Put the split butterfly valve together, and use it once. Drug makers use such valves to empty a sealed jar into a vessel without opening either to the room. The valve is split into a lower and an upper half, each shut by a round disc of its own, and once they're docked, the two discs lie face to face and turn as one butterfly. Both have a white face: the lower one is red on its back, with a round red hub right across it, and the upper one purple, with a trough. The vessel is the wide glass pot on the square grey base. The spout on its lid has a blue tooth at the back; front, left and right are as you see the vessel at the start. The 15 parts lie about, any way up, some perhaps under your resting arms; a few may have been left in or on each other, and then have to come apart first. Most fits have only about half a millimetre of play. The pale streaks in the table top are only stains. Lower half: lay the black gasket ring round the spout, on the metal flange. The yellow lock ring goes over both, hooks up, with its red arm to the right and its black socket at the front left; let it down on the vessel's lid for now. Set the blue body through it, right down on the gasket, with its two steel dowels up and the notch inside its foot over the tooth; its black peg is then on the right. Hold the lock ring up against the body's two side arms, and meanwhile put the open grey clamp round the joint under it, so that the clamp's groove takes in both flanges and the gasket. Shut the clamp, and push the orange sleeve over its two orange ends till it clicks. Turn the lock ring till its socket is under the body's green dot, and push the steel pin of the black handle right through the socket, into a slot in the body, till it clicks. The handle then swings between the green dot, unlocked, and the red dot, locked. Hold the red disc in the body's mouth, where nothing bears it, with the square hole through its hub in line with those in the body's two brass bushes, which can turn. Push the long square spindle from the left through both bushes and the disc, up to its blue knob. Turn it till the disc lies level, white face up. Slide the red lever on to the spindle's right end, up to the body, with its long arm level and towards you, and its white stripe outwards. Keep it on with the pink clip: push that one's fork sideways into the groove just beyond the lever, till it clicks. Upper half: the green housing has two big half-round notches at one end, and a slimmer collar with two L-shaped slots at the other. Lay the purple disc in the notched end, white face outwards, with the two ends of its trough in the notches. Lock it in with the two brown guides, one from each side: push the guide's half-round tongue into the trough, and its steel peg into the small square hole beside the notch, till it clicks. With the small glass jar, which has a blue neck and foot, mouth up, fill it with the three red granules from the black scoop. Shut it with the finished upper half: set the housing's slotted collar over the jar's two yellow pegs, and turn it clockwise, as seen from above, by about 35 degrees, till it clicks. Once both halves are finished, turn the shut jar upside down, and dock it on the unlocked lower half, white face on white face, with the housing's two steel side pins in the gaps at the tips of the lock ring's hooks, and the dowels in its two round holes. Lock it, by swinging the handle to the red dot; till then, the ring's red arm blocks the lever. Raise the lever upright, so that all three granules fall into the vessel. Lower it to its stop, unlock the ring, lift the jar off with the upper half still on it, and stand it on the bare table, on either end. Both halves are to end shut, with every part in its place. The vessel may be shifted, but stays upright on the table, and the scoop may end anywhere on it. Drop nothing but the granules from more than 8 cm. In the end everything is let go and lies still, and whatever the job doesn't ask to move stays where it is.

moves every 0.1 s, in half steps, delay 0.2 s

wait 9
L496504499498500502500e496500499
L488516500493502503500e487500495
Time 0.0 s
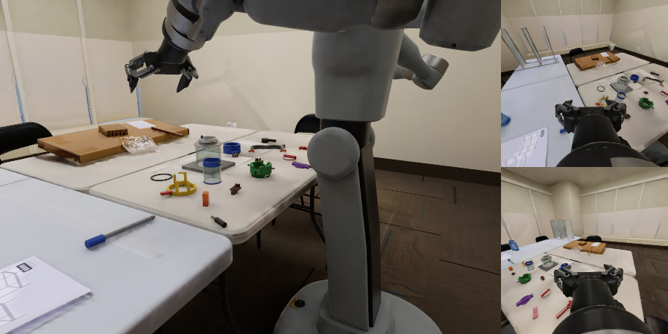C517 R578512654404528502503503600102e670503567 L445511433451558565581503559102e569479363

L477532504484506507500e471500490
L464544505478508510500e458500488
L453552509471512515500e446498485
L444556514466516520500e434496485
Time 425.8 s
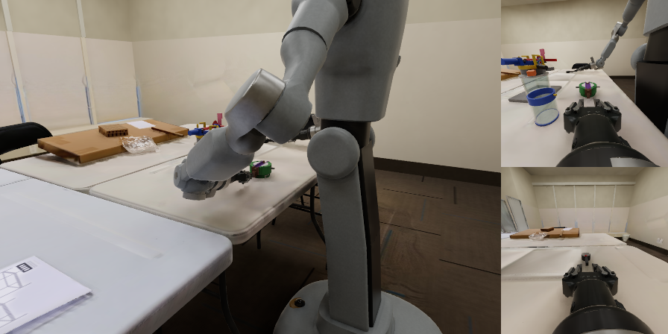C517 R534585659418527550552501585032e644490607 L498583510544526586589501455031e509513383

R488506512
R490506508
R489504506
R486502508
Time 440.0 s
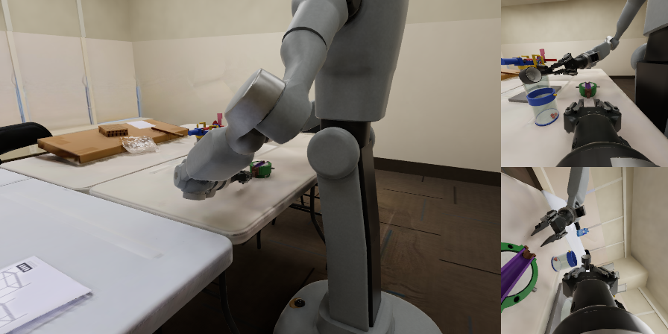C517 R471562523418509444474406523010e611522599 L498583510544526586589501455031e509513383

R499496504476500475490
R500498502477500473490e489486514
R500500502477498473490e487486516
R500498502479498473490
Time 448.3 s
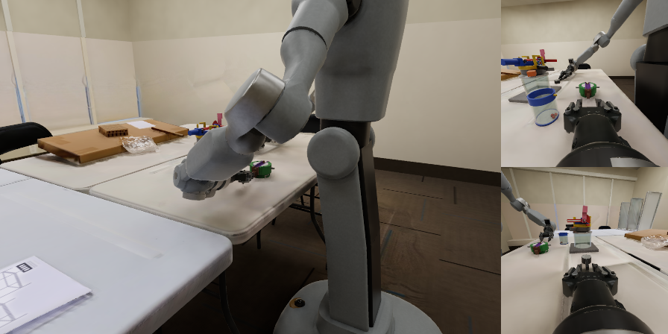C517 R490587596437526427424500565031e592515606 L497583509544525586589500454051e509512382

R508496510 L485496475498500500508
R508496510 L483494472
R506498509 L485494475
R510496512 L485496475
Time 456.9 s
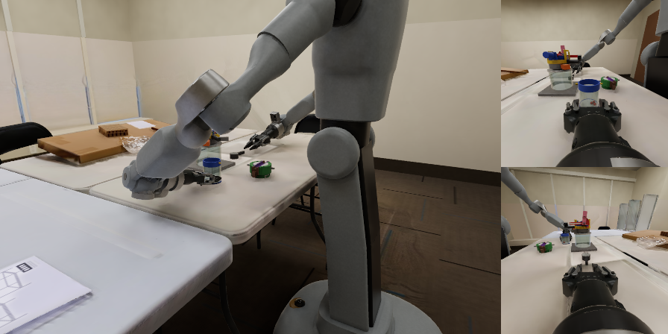C517 R497584604437526427424500565031e594512609 L468587517552526582584500446061e484514406

hold
hold
hold
hold
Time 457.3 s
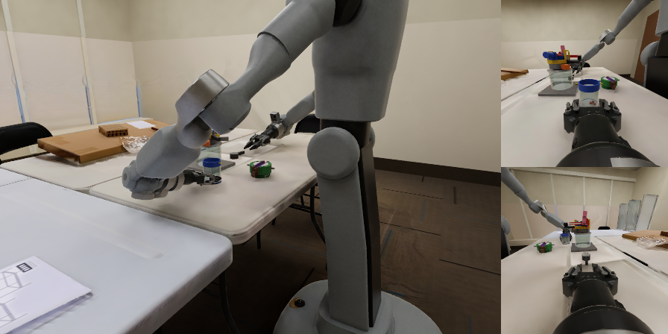C517 R497584604437526427424500565031e595511609 L468587517552526582584501446061e484514406

R508472469500500500540
R515442436500500500540
R527450414505498495540
R524472407510498490538
R523482413511500488526
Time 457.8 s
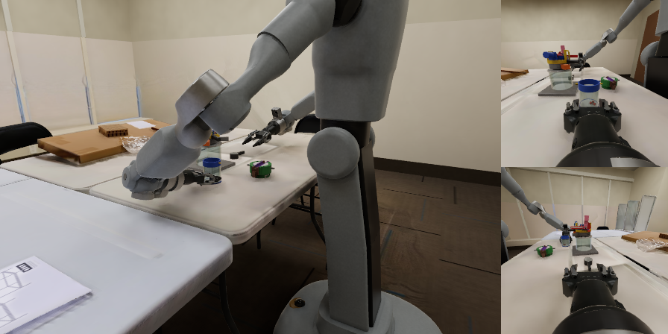C517 R498578599435528429426500568067e606506612 L468587517552526582584501446061e484514406

R522486417511500486514
R522490417514502482500
R520490416516502483500
R523490415513502484500
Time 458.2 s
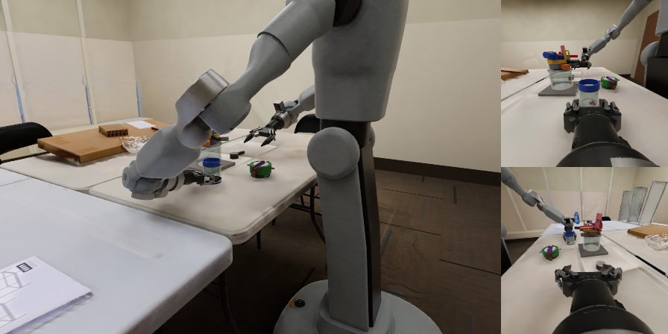C517 R502576584437542434428501570099e621496615 L468587517552526582584501446061e484514406

R523492415513502484500
R523494415513502484500
R514492440508500491500
R515492442508500489500
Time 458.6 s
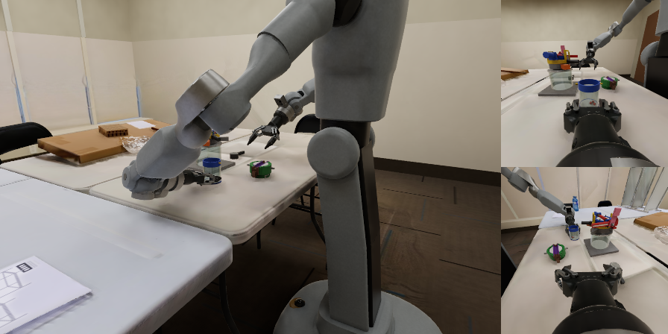C517 R505576570441557443431502573099e627489616 L468587517552526582584501446061e484514406

R518500438513504484500
R518492416513502486500
R512492441508500491500
R512490439508502491500
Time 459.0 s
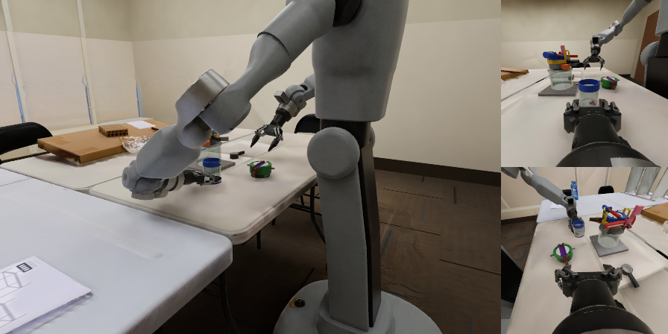C517 R509576559446568450434502575099e629487616 L468587517552526582584501446061e484514406

R512496439513506486500
R516488418511502486500e464518505
R510490441506500491500e466510508
R507490454505498493500
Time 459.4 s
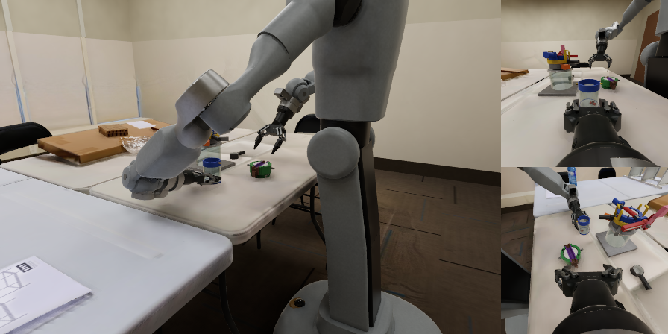C517 R512576548451577459437502578099e626490616 L468587517552526582584501446061e484514406

R507496465508502491500
R506492458505500493500
R505494466505500495500e429454531
R504496478507500495500e434454526
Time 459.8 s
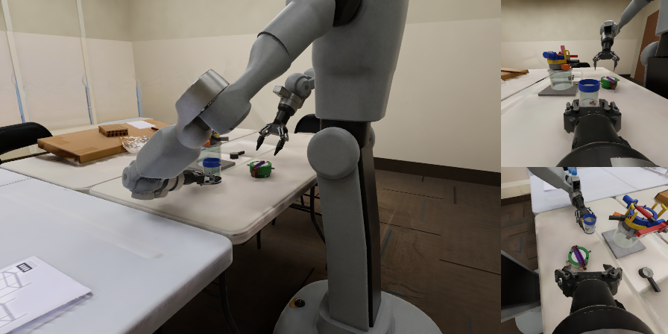C517 R513575540456582464439502579099e619491617 L468587517552526582584501446061e484514406

R504496480505498497500
R503496482505498497500
R503498482503500494500e451474511
R503498482503498496500
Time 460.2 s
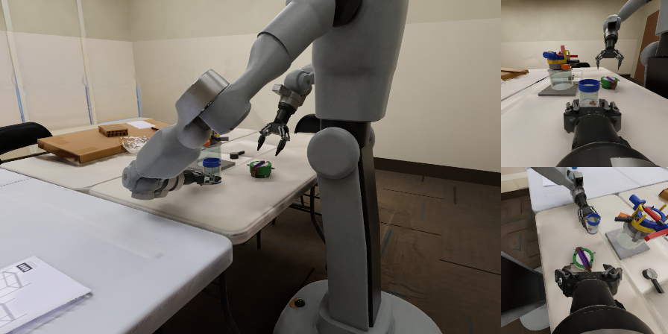C517 R514575536459585467439501579099e608484622 L468587517552526582584501446061e484514406

R501498486502498498500
R502500490e475486503
R499498496e483488503
hold
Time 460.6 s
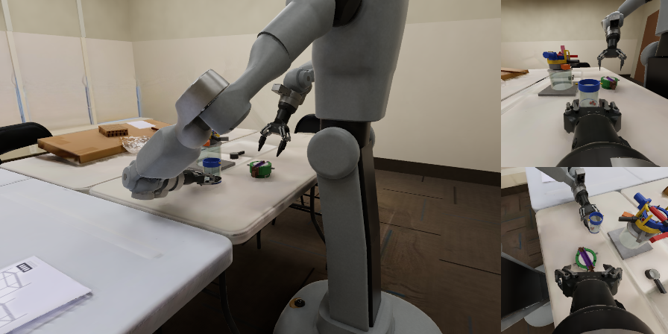C517 R515575533461587469439501579099e601481623 L468587517552526582584501446061e484514406

hold
R499500496
R499500496
hold
hold
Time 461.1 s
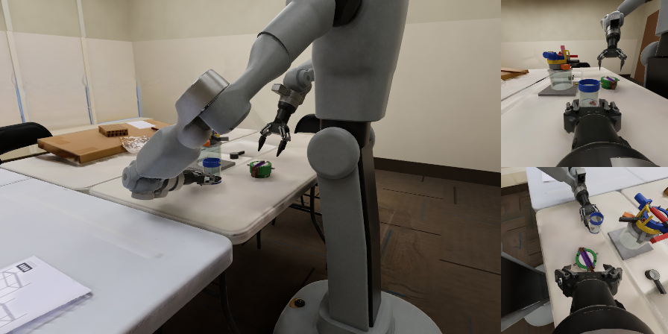C517 R515574533461587469439501579099e599480623 L468587517552526582584501446061e484514406

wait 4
R491522492
R482540486
R484544487e444504495
R487534491e444492497
R488526498
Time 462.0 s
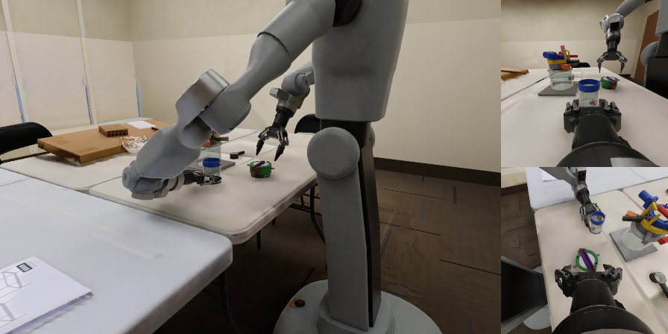C517 R513579531461586468439501579099e595482623 L468587517552526582584501446061e484514406

R489524496
R491520496e458488496
R495516495e454478497
R493510503
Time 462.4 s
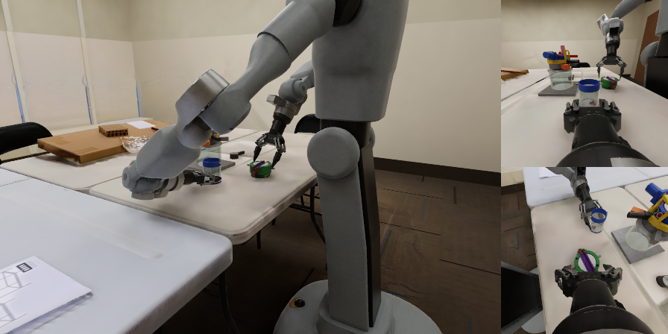C517 R511584529461586468439501579099e587482622 L468587517552526582584501446061e484514406

R494510501
R494512499e468486496
R494514497e460482494
R496508501
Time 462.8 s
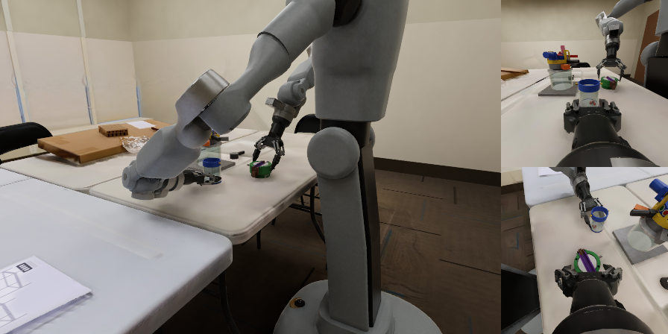C517 R509587528461587469439501579099e581479622 L468587517552526582584501446061e484514406

R497504504502500500460
R498500502502500500460
R498500502500500500460
R500500502500500500460
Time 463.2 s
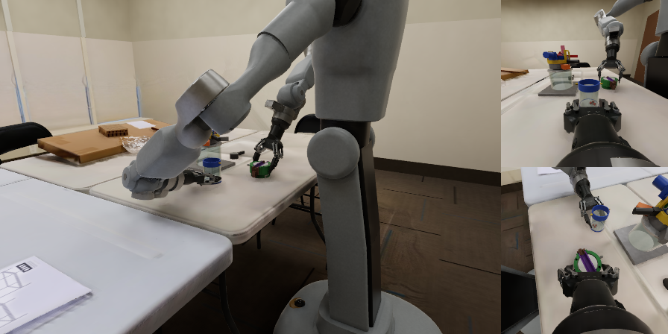C517 R509588528461587469439501579084e577477621 L468587517552526582584501446061e484514406

R500500502500500500460
R500500502500500500460
hold
hold
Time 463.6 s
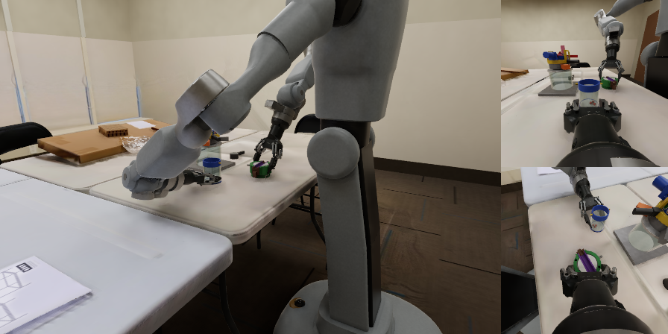C517 R509588528461587469439501579080e577477621 L468587517552526582584501446061e484514406

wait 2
R500474502
R500448500
R478428488499492504490
R459426480499484506490e456428495
R441442476499480506490e431422487
R433458477499478506490
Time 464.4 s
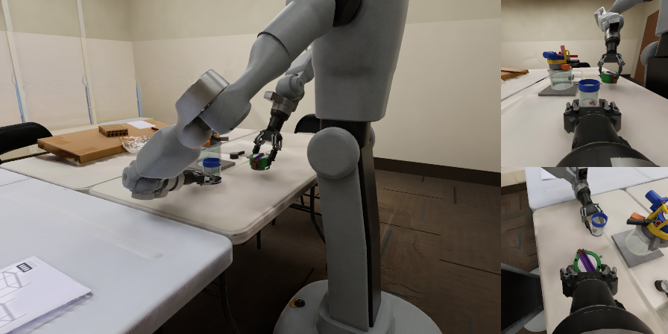C517 R507579527462587467437502577080e577472622 L468587517552526582584501446061e484514406

R438472482499480504490
R436468481501482504490e440450474
R433464479501482504490e433442467
R437464479501482504490
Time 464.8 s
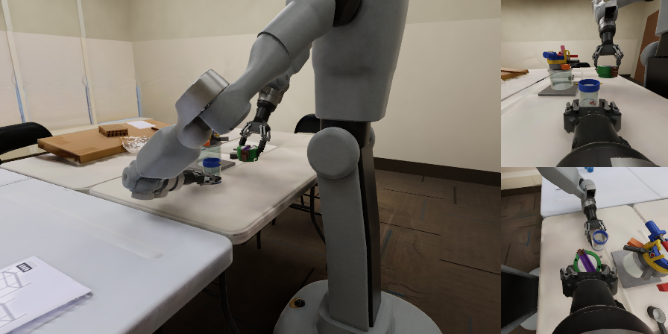C517 R497571522466585461426501567080e565460618 L468587517552526582584501446061e484514406

R436468481502484502490
R433468477502484502490
R433468479502484502490e443454456
R437480479502482500490e441458450
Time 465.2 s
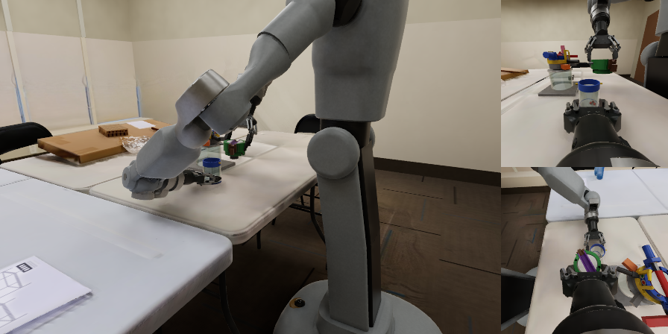C517 R485564517470585456418501557080e553452612 L468587517552526582584501446061e484514406

R440490484504482501490
R446496485504486501490
R456496485504490501490
R471494490
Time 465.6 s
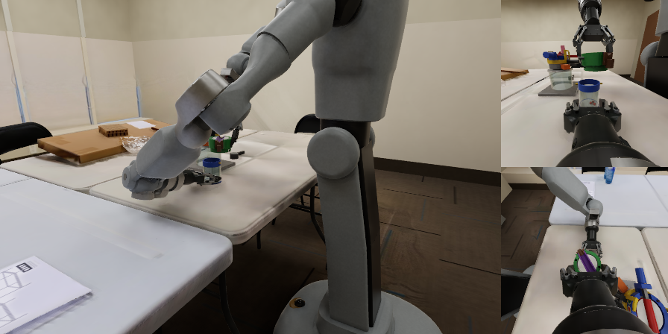C517 R474561513476586454412500547080e543446604 L468587517552526582584501446061e484514406

R485504495500496500490
R493514497500496500490
R493520495500496500490
R497518493
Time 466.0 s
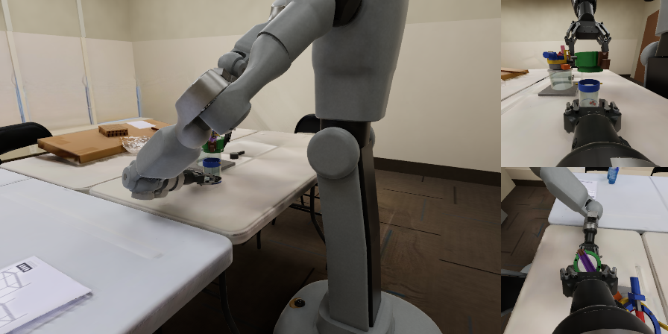C517 R469561512478586454410500543080e539446600 L468587517552526582584501446061e484514406

R495516495500496498490
R495514493
R493514495500496500490e494524499
R497512495e499526504
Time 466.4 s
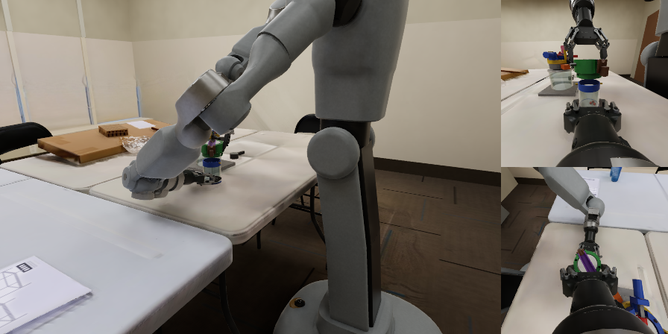C517 R468565512480586454409500541080e537448598 L468587517552526582584501446061e484514406

R499506496
hold
hold
hold
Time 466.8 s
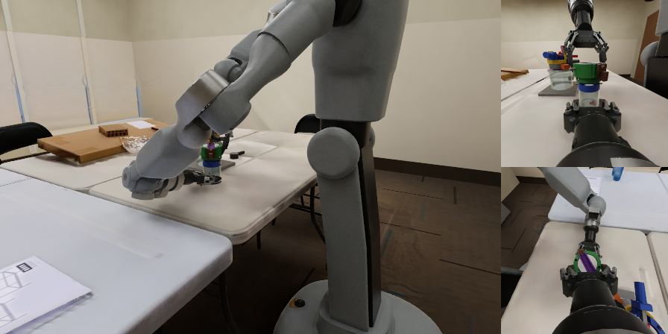C517 R468567511480586454408500539080e536451598 L468587517552526582584501446061e484514406

R500500498500504498490
R500500500498508498490
R500506498
R502512498
R503512496
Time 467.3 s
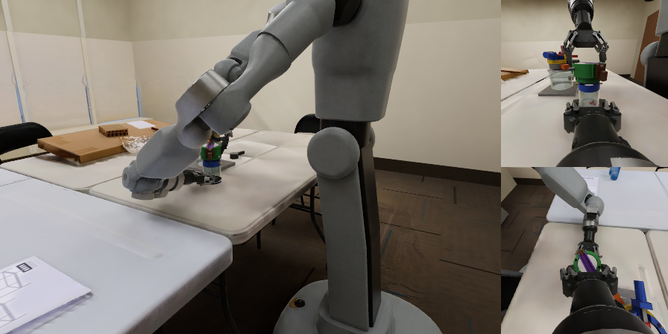C517 R467567511480586454409501542080e537452599 L468587517552526582584501446061e484514406

R498508498
R498506498
R498506498
R500508498e503514505
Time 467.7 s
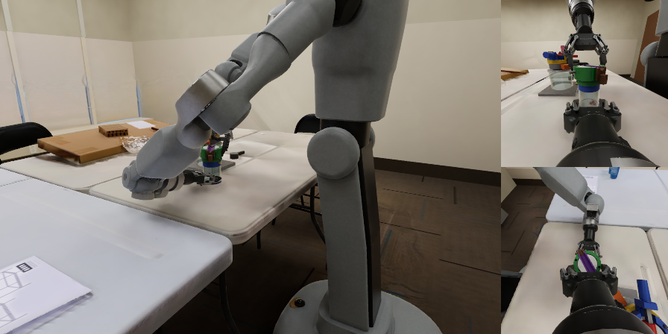C517 R468569511480586454410502543080e537454599 L468587517552526582584501446061e484514406

R500510498e501516504
R500510500
R500512500
R500510500
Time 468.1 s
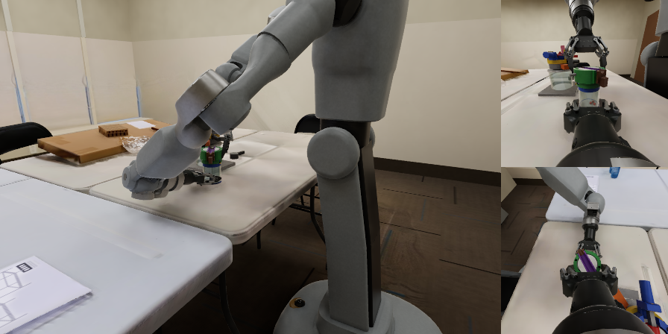C517 R468570511480586454409501542080e537456599 L468587517552526582584501446061e484514406

R500508500
R500508500
R500508500502496500490
R500508500
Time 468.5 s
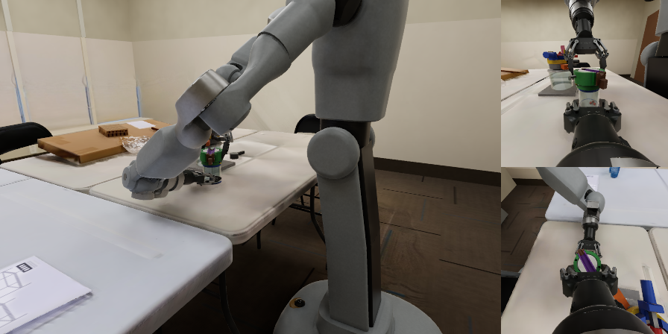C517 R468571511480586454409502542080e536456599 L468587517552526582584501446061e484514406

R500506500e502510502
R500504500e503512505
R500500500
hold
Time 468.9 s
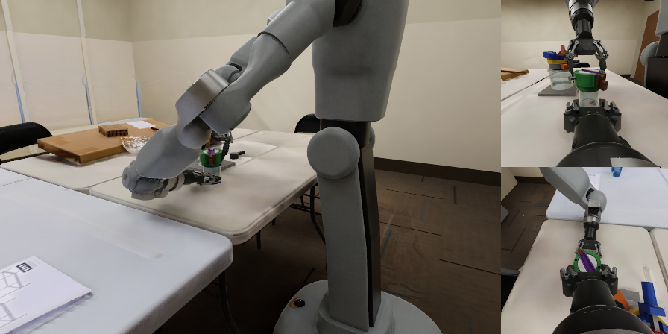C517 R468572511480587454409501541080e536457599 L468587517552526582584501446061e484514406

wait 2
R500500500500510500490
R500500500500520500490
R500500500500524500490
R500500500500524500490
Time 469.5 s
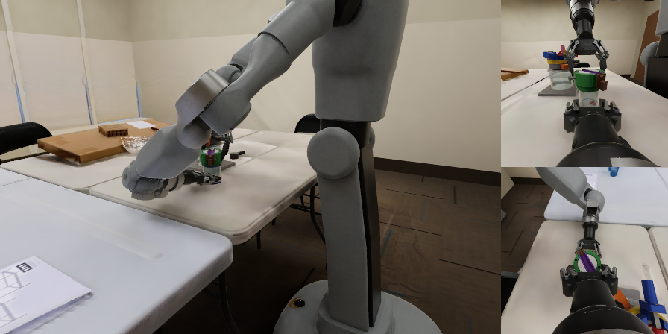C517 R468572511478587455411501545080e537459600 L468587517552526582584501446061e484514406

R500500500500524500490
R500500500500526500490e502496502
R500500500500526500490e496488497
R500500500502522500490
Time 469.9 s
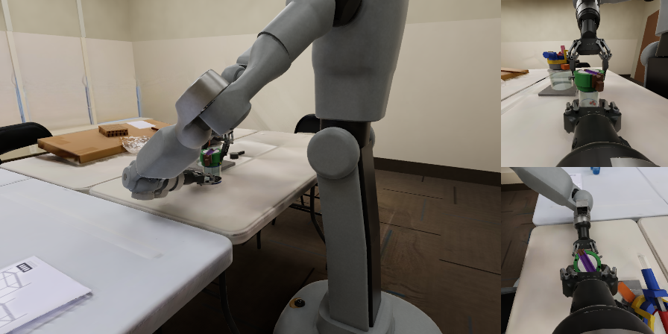C517 R467572511471587460421502561080e540462602 L468587517552526582584501446061e484514406

R500500500502522502490
R500500500500524502490
R502500500498524500490e493494495
R500500498500524500490e488486489
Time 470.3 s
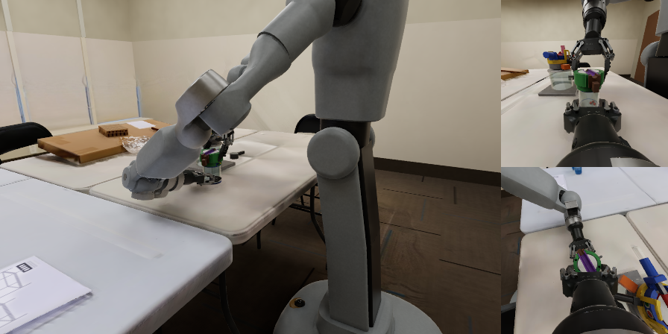C517 R467572511463587466433501574080e540462602 L468587517552526582584501446061e484514406

R500500500502518500490
R502500498500514500490
R500502498500512500490
R500502498500512500490e493498493
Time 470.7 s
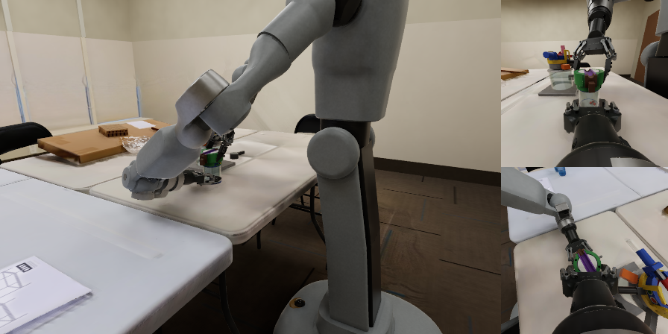C517 R466572511459587472446501584080e539462601 L468587517552526582584501446061e484514406

R500500498500512500490e493498493
R502500500500512500490
R500500500500500500490
R500500500500500500490
